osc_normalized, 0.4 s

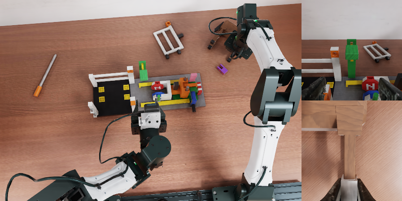R 533 -327 49, 25 -18 -95, -67 -74 -3, 14. L 295 45 183, 99 1 -14, 1 -100 -1, 52. Camera 49 61 910, 33 -4 -94, -8 -100 1

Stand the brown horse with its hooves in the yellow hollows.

[-0.070, -0.001, -0.020, 0.052, 0.014, -0.035, 1.00, 0.000, 0.000, 0.000, 0.000, 0.000, 0.000, -0.06]
